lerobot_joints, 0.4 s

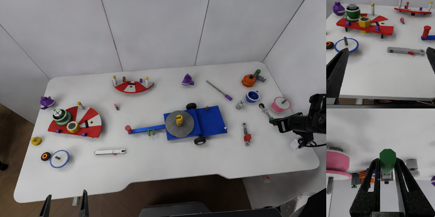R joints -28 106 -54 12 25 144, 344 -433 54, 51 14 -85, -26 97 1, 15. L joints 1 2 -2 2 1 -4, 117 335 140, 100 3 -7, 3 -100 5, 95. Camera 73 61 688, 51 -5 -86, -9 -100 0
{"right_j1.pos": -27.8, "right_j2.pos": 106.1, "right_j3.pos": -53.7, "right_j4.pos": 11.8, "right_j5.pos": 24.5, "right_j6.pos": 143.6, "right_grip.pos": 16, "left_j1.pos": 1.3, "left_j2.pos": 1.6, "left_j3.pos": -2.0, "left_j4.pos": 2.3, "left_j5.pos": 1.0, "left_j6.pos": -3.6, "left_grip.pos": 100}

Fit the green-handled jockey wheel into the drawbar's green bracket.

{"right_j1.pos": -26.6, "right_j2.pos": 104.0, "right_j3.pos": -54.6, "right_j4.pos": 14.0, "right_j5.pos": 25.6, "right_j6.pos": 138.3, "right_grip.pos": 0, "left_j1.pos": 0.8, "left_j2.pos": 7.3, "left_j3.pos": -5.7, "left_j4.pos": 4.5, "left_j5.pos": -0.9, "left_j6.pos": 0.7, "left_grip.pos": 56}
